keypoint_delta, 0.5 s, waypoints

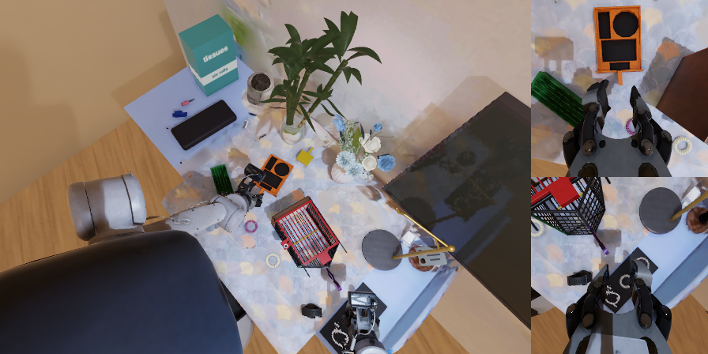R 275 879 -72, 11 77 63, 99 -9 -6, 35. L -33 937 302, 35 78 52, 84 -1 -55, 35. Camera 1020, 0 93 36, 100 0 0

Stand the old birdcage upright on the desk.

R517511526456512463444516497 L499516486491501508497499500
